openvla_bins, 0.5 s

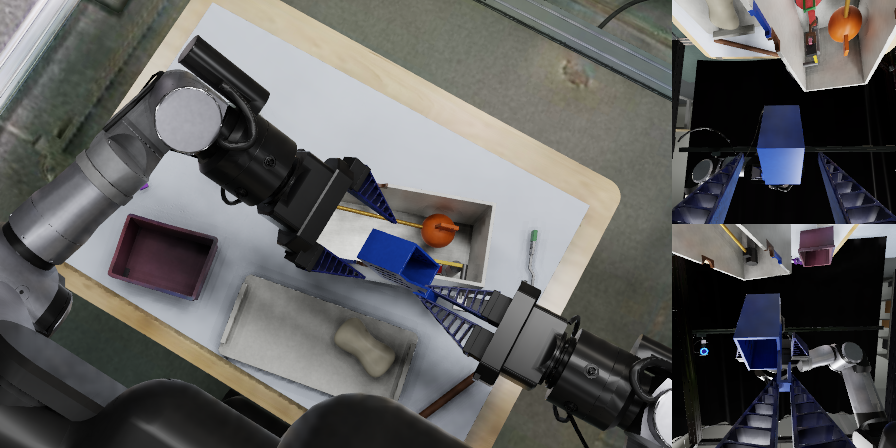R 108 83 827, -84 -43 33, -50 85 -17, 13. L 45 26 868, 71 52 48, 50 -85 17, 76. Camera 1125, 0 -20 -98

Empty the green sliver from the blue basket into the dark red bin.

128 128 128 128 128 128 0 137 134 134 128 128 128 184
